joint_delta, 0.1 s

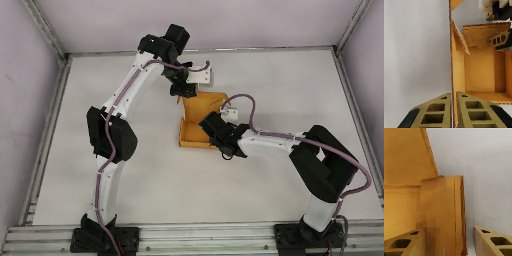R joints 47 104 59 -19 28 46, 330 -71 48, 61 -3 -79, -11 -99 -4, 40. L joints -26 131 136 -79 23 68, 413 25 179, 4 -46 -89, -99 10 -10, 1. Camera -141 21 943, 49 2 -87, -1 -100 -3

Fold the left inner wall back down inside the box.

R506515511498503507501 L500500500500500500499
